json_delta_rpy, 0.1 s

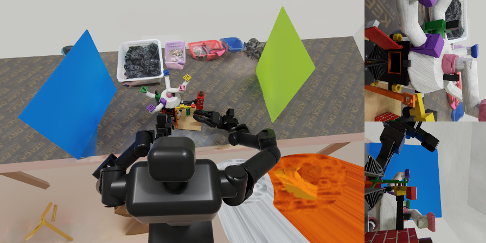R 441 -117 177, 12 94 32, 99 -13 -1, 17. L 450 46 144, 89 -12 -44, -12 -99 1, 0. Camera -167 -34 1178, 49 0 -87, -3 -100 -1

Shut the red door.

{"right": {"grip": 0.19}, "left": {"position": {"x": -2.8, "y": 0.4, "z": 1.4}}}
